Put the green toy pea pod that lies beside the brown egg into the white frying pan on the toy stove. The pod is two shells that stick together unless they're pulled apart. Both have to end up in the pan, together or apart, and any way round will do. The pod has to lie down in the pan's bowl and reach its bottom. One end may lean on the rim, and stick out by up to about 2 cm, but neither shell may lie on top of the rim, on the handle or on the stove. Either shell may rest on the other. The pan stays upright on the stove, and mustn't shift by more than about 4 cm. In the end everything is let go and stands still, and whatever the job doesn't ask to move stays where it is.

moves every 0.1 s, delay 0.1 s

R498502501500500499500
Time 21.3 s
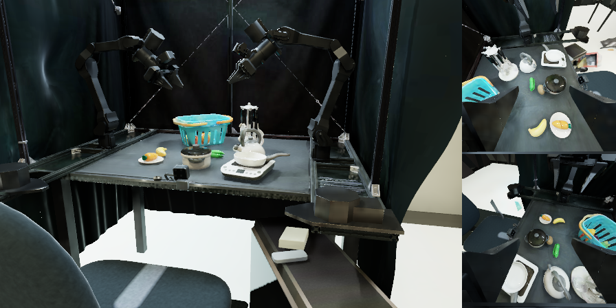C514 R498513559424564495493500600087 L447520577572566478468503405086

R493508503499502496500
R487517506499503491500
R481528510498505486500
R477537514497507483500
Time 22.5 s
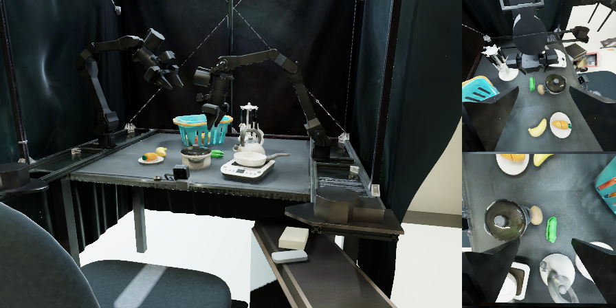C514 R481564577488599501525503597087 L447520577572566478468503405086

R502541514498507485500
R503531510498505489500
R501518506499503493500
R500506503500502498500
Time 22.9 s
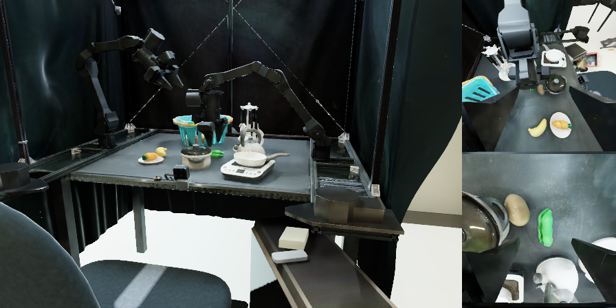C514 R483577581504600499532500595087 L447520577572566478468503405086

hold
hold
hold
hold
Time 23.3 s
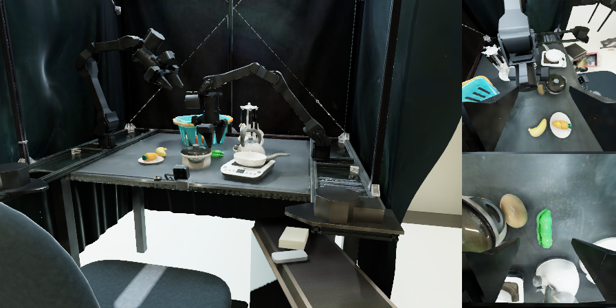C514 R483578581505600499533500594087 L447520577572566478468503405086

R498504501500500500494
R496509503499500500494
R495511504499500500488
R496512503500499500488
R497512501500499500488
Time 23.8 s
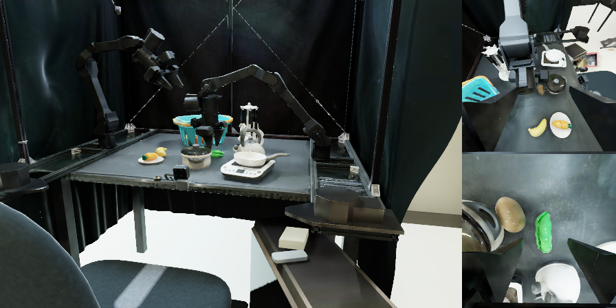C514 R481581582505600498534500594062 L447520577572566478468503405086

R499513500500500500488
R500513500500500500488
R500513500
R499511500
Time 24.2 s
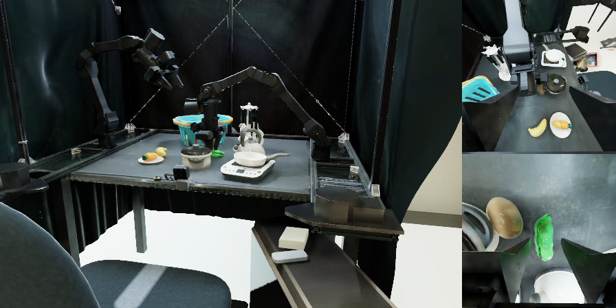C514 R481586582505600498533500594052 L447520577572566478468503405086

R500510500
R500507500
R500505500
R499504500500500500494
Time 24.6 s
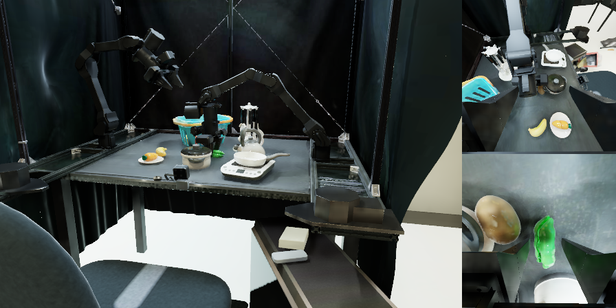C514 R481589582505600498533500594053 L447520577572566478468503405086

R500503500500500500494
R500501500500500500488
R500501500500500500488
R499500501500500500488
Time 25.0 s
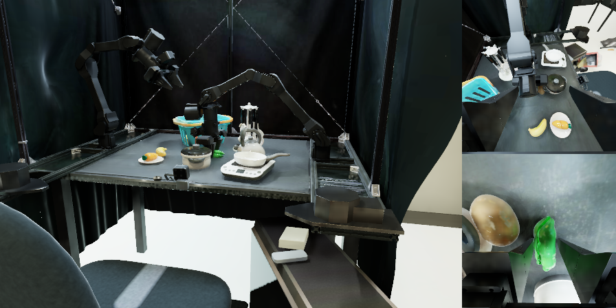C514 R481590582505600498533500594035 L447520577572566478468503405086

R500501500500500500488
R499500500500500500488
R501501500500500500488
R500490500500500500488
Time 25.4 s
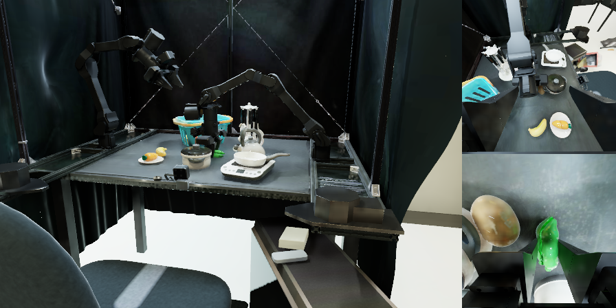C514 R481590582505600498533500594024 L447520577572566478468503405086

R501483499500500500494
R503468494500500500488
R508459490500500500494
R509457484500500501494
